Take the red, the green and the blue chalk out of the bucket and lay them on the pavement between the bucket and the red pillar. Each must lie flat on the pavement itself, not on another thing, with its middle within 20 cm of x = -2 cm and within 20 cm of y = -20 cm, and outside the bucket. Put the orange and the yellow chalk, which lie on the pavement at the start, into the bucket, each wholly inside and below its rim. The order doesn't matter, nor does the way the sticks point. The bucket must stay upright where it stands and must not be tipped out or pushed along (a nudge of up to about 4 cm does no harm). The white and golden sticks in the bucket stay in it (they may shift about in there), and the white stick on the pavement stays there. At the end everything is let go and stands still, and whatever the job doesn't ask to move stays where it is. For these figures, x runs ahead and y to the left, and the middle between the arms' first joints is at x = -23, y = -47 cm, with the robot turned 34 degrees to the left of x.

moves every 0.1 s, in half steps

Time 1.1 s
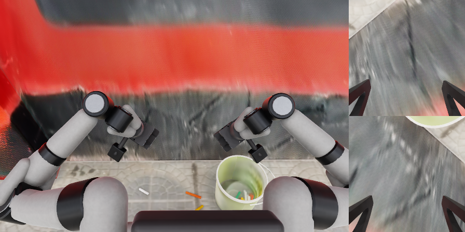C549 R550664376501583556421535450089e612634306 L472663376498582557417467545089e414638303

R498506499500504500500
R496510500497510501500
R487526495495522501460
R483532497495530501460e497466505
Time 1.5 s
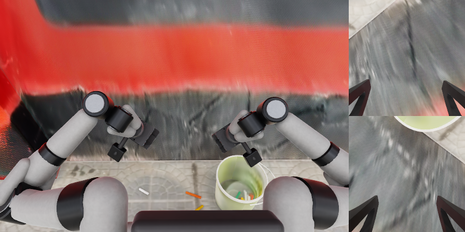C549 R548669374506585553416533457065e611634307 L472663376498582557417467545089e414638303

R477546496492542502460e490474513
R478550501492552502480
R472560500493558505500
R462568494491560508500
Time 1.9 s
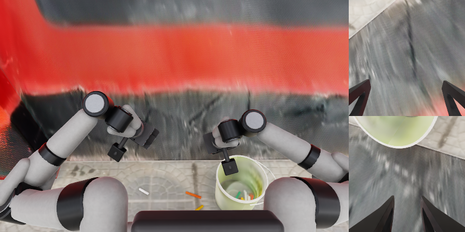C549 R542682372521589540405528488033e607634310 L472663376498582557417467545089e414638303

R463572492491560508500e469490530
R468564500493560508500e466484534
R465556505498560511500
R461560503498560511500
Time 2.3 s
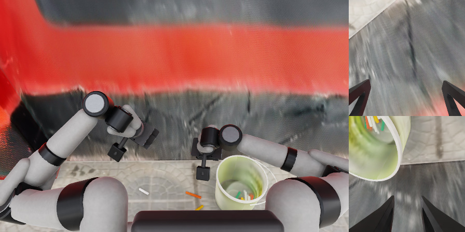C549 R535697370530593523407523529033e601636316 L472663376498582557417467545089e414638303

R464572491496558511500e463528525
R471576490497558512500
R475572495501560514500
R478582487498560515500
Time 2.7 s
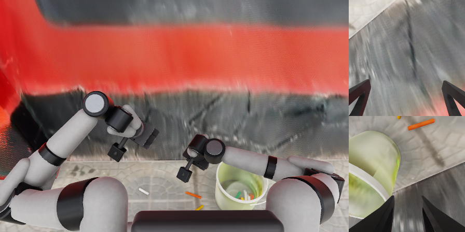C549 R530712369527596508426515566033e594645319 L472663376498582557417467545089e414638303

R481588482499560513500e467542504
R482588480502560513500e465534505
R481580484504558514500
R481574493507560516500
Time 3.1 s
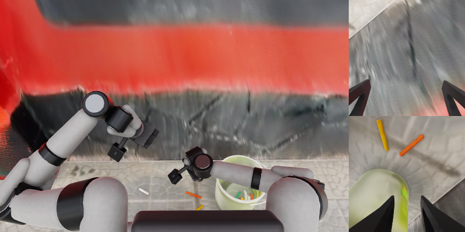C549 R526729365520598499459510591033e587655319 L472663376498582557417467545089e414638303

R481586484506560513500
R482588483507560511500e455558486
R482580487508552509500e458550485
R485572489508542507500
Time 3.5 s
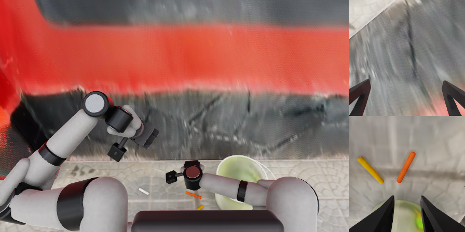C549 R523745363512599498496502600033e579666315 L472663376498582557417467545089e414638303

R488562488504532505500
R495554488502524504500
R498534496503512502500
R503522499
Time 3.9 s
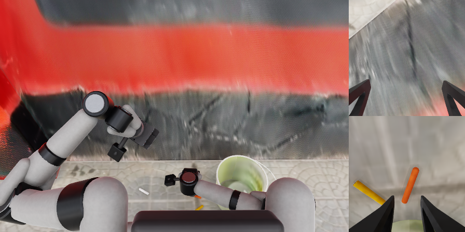C549 R521754360509600498509501600033e574674311 L472663376498582557417467545089e414638303

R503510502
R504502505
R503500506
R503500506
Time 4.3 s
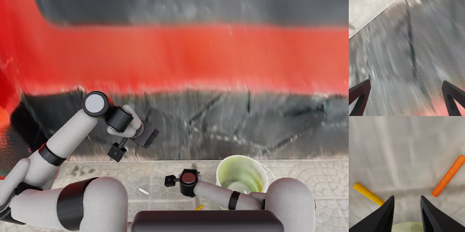C549 R521755360509600498510501600033e574674310 L472663376498582557417467545089e414638303

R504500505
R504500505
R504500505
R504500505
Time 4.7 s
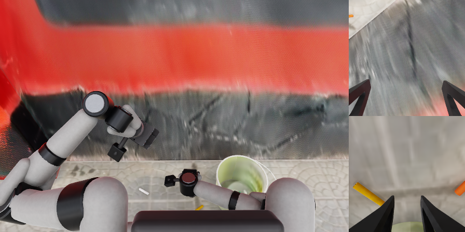C549 R521755360509600498510501600033e574674310 L472663376498582557417467545089e414638303

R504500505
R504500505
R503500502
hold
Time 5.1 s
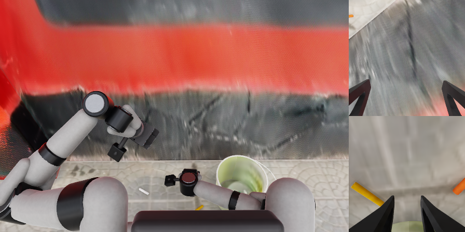C549 R521755361509600499510500600033e573674310 L472663376498582557417467545089e414638303

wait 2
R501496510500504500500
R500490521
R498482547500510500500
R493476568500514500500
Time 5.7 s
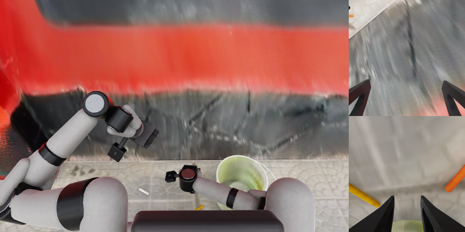C549 R522754367510599498515500599033e571674313 L472663376498582557417467545089e414638303

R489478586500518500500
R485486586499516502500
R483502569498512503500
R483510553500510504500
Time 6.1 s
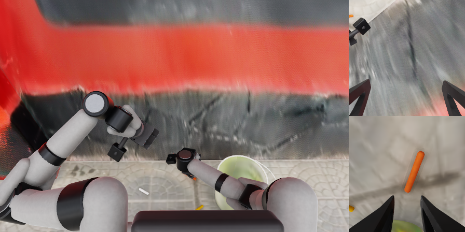C549 R522753381510599497526500597033e561672319 L472663376498582557417467545089e414638303

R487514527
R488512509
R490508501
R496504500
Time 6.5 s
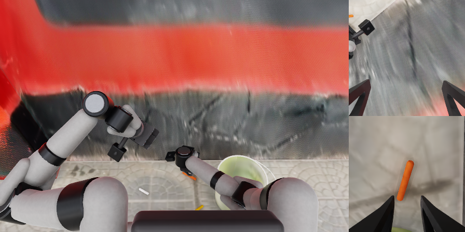C549 R521755385509600497528500596033e556671320 L472663376498582557417467545089e414638303

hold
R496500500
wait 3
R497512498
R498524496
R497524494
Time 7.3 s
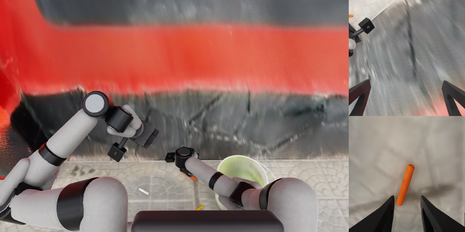C549 R520758385509600497528500596033e554672320 L472663376498582557417467545089e414638303

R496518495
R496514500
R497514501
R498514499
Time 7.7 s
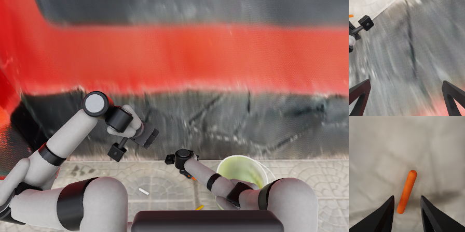C549 R520761385509600497528500596033e552673320 L472663376498582557417467545089e414638303

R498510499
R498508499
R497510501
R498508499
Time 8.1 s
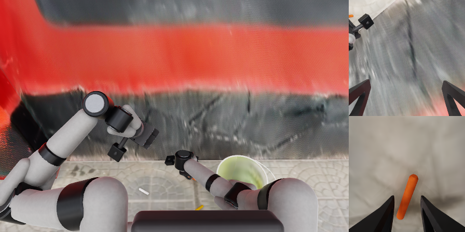C549 R520763385509600497528500596033e551673320 L472663376498582557417467545089e414638303

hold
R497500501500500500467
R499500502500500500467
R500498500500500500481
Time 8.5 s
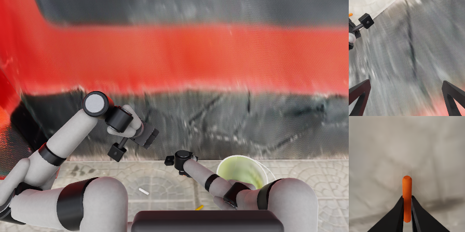C549 R520763385509600497528500596009e550673320 L472663376498582557417467545089e414638303

R503500499501500498492
R501500498500500500492
R500500500500500500492
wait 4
R503492499
R503486499
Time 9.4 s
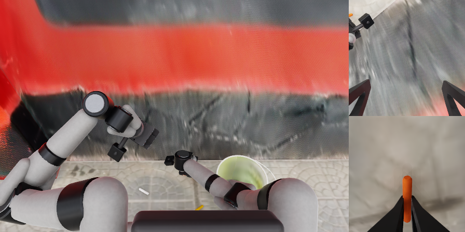C549 R519762385509600498528500596009e552673320 L472663376498582557417467545089e414638303

R508466498500494500492
R515448495500486500492
R528420496502476501492
R540404495504470500492
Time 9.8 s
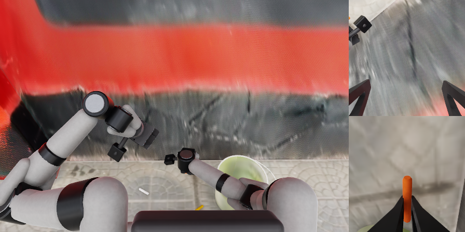C549 R520753383507600499516500599009e562672319 L472663376498582557417467545089e414638303

R553392492504462500492
R560384489503456502492
R563380488503452502492
R561382487504452500492
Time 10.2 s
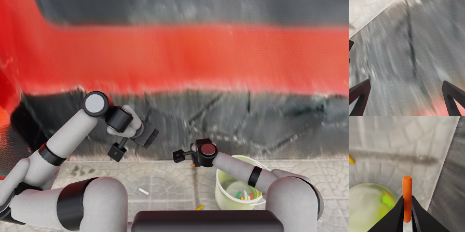C549 R529727380503600506480495598009e588657316 L472663376498582557417467545089e414638303

R562392481502450501492
R566400478501452503492e594394466
R585422478502454504492e588392452
R594440474504452505492
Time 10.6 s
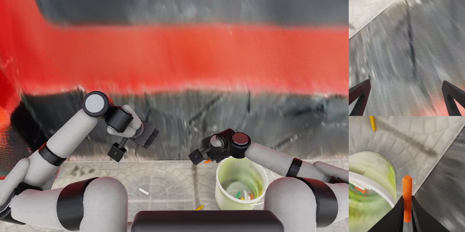C549 R542709375496600507446492584009e606638309 L472663376498582557417467545089e414638303

R609472464501454503492
R616494456499456502492
R602502464499464502492
R587510465497472501492
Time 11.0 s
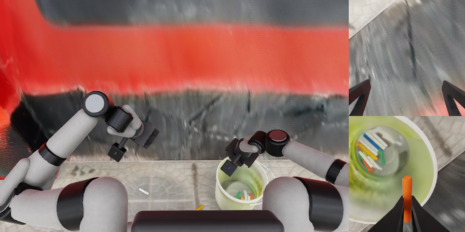C549 R561707368492599506423490563009e615623298 L472663376498582557417467545089e414638303

R558508476498482503492
R537504484499488502492
R519500495
R508500498
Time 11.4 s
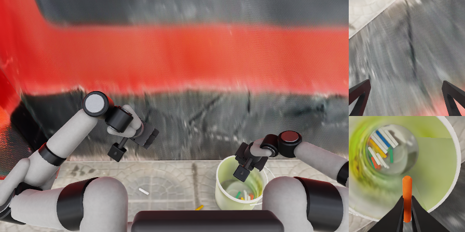C549 R567708365490599505419489557009e617620295 L472663376498582557417467545089e414638303

hold
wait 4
R501510503502496501492
R499520506504494500492
R498542511507488500492
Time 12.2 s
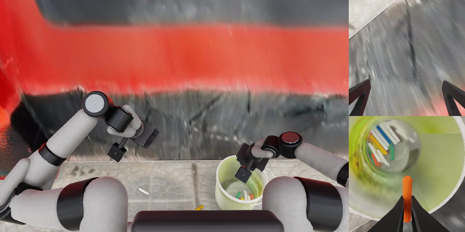C549 R569710366491599507417488554009e616622295 L472663376498582557417467545089e414638303

R490558513511482502492
R490584513510480503492
R487598514510480503492
R488608512507486504492
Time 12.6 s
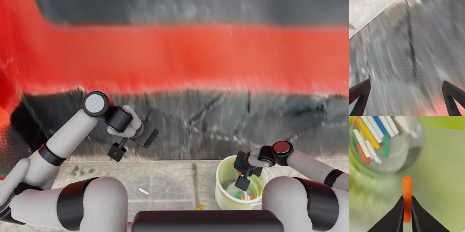C549 R569727370489598514410484541009e614634298 L472663376498582557417467545089e414638303

R485610505504490505492
R488608505
R485606503
R482590503
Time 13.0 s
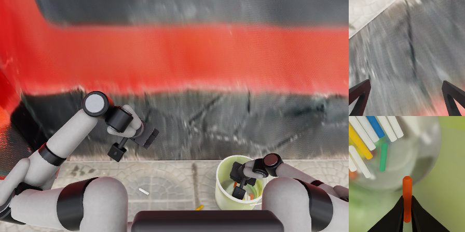C549 R569749371488598515409483538009e609649300 L472663376498582557417467545089e414638303

R483578502
R484556504
R485540505e476540502
R484522504e485528498
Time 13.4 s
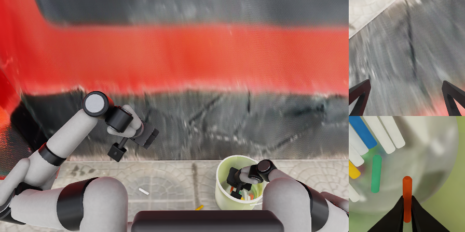C549 R568759372487598516409482538009e603658302 L472663376498582557417467545089e414638303

R487516499
R492508498499500502514
R494504499499500502512
R495500501500500500510
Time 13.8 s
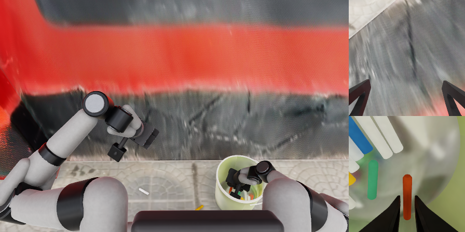C549 R567761372487598515409482538018e602660302 L472663376498582557417467545089e414638303

R494498503
R494498503
R494498503
R494498503
R494498503
R496500502
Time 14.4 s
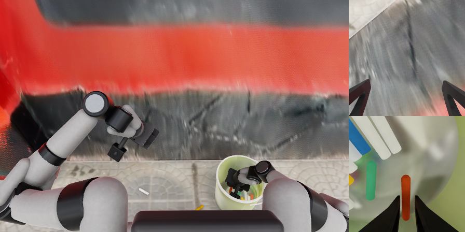C549 R567761372487598515409482538019e602660302 L472663376498582557417467545089e414638303

hold
hold
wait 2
R500492500
R501486498
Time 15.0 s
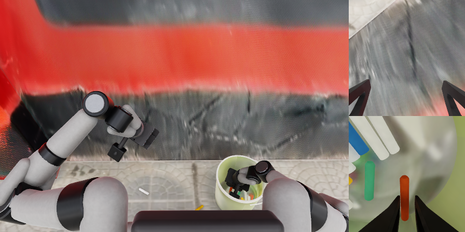C549 R566760372487598515409482538019e602660302 L472663376498582557417467545089e414638303

R507474495495506497507
R519468490489512491507
R526468487483518485505
R529470487480520483500
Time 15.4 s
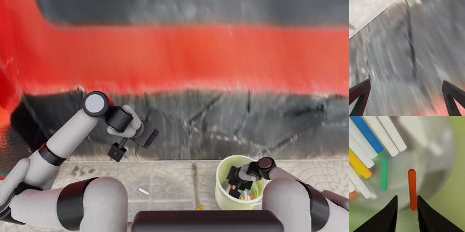C549 R570755369495600506412493548025e605656301 L472663376498582557417467545089e414638303

R524476482479520485500
R520482482481518489500
R512488488486512492500
R508500491490508494500
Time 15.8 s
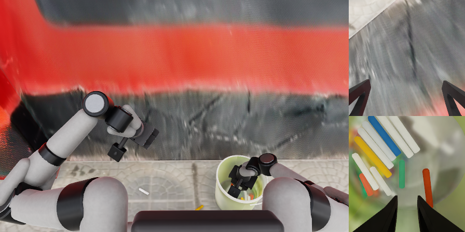C549 R573753366503600494418506556025e605654303 L472663376498582557417467545089e414638303

R507506492491508495500
R505508491491508495500
R501506494494506499500
R498508499
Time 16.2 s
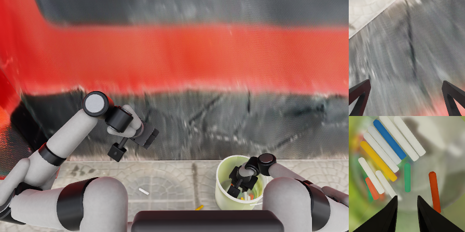C549 R574754364505599489420511559025e604655303 L472663376498582557417467545089e414638303

R502510501
R500510500498500499500
R498508499
hold
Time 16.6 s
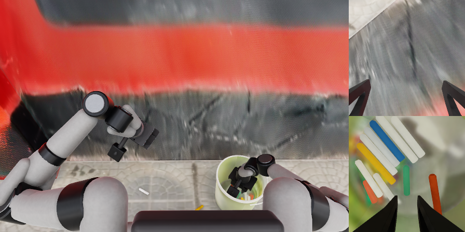C549 R574756364505599488421512560025e603656304 L472663376498582557417467545089e414638303

hold
R504500498
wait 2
R503508499
R505518499
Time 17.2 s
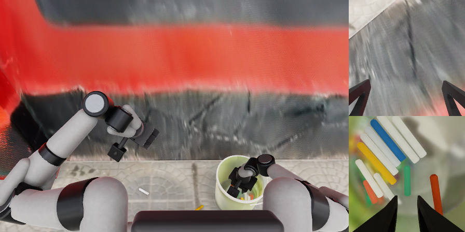C549 R575757364506599487420513559025e603656304 L472663376498582557417467545089e414638303

R504524498
R496524500
R494520499
R496516500
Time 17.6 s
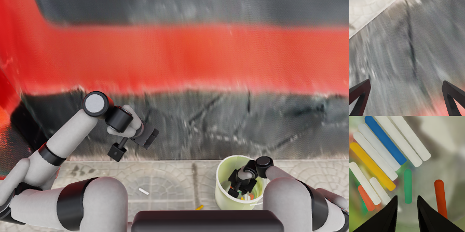C549 R575761364507599487420513559025e601658305 L472663376498582557417467545089e414638303

R497508501
R497504501
R497502501501500503475
R497502501501500503475
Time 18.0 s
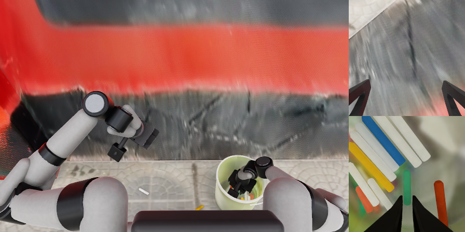C549 R575761364506599487420512559010e601659305 L472663376498582557417467545089e414638303

R498502499502500501488
R498502499500500500494
R499504497500500500494
R501504498500500500494
R498488499
R498474499
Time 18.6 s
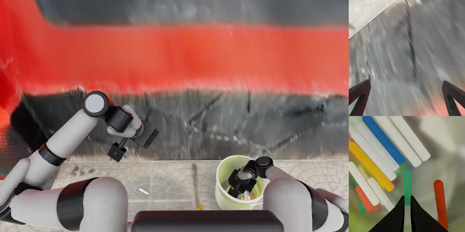C549 R575760364506599488420512559007e601658304 L472663376498582557417467545089e414638303

R496460502
R500458500
R502470504
R504486505
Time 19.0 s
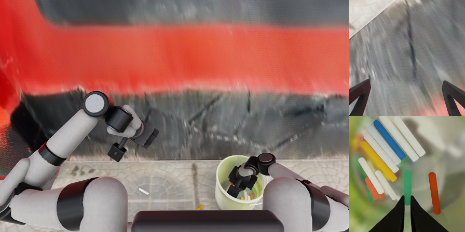C549 R574754364506599488420512558007e604655304 L472663376498582557417467545089e414638303

hold
hold
hold
hold
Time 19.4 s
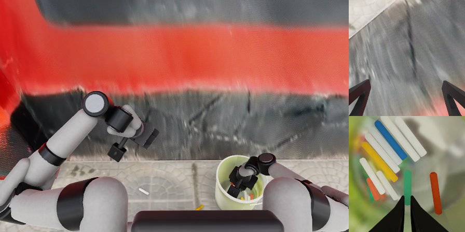C549 R574754364506599488420512559007e604655304 L472663376498582557417467545089e414638303

hold
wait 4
R500492500
R500484500
R499460502
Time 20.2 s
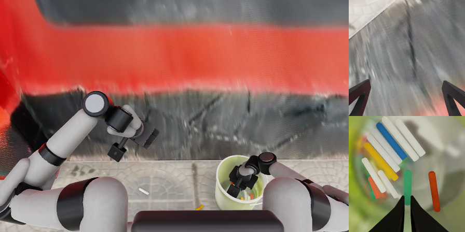C549 R574751364505599487420512559007e605652303 L472663376498582557417467545089e414638303

R501442503
R501414505
R504396505
R504382505
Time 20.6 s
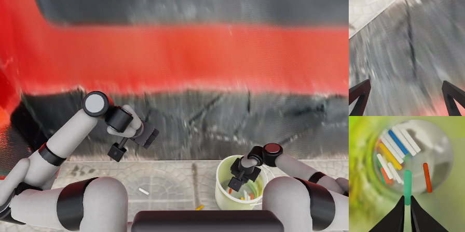C549 R572733364505599487420512559007e611642302 L472663376498582557417467545089e414638303

R506378506
R491390504503504499494
R475402504503506499494
R444430500502510501494
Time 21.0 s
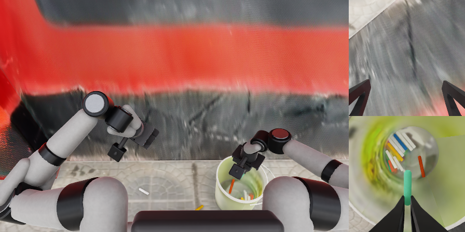C549 R570714364505599488422511561007e614630300 L472663376498582557417467545089e414638303

R424448504502512501494
R395474501502516504494
R370488505504518505494
R364502504504516505494
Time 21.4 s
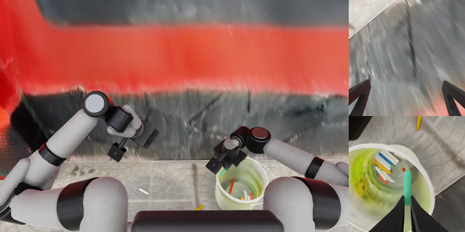C549 R551707364503599488431511571007e611633305 L472663376498582557417467545089e414638303

R368506509506516506494e445544558
R387526508506518506494e444536553
R408542516510520503494
R437572517510522503494
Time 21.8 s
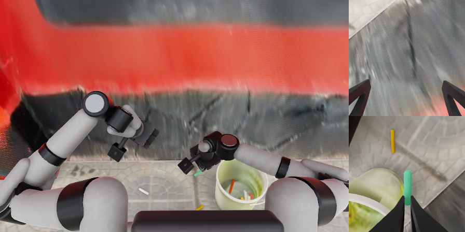C549 R528713365499600492442506582007e599644315 L472663376498582557417467545089e414638303

R450600506505520503494
R468628495502520504494e455568502
R474634497504520505494e456570493
R481626501505520503494
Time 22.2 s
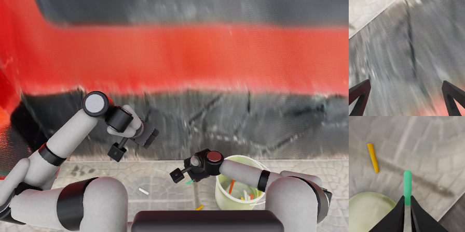C549 R522738365496600495455503589007e590657315 L472663376498582557417467545089e414638303

R480620498503518502494
R479602500502514504494
R484586504503512502494
R488560505503506502494
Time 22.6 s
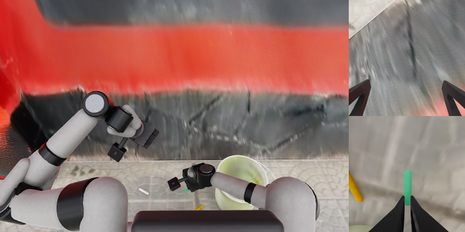C549 R521756365495600496464502593007e583667313 L472663376498582557417467545089e414638303

R487542499
R494524503
R497514505
R497508505502500501519
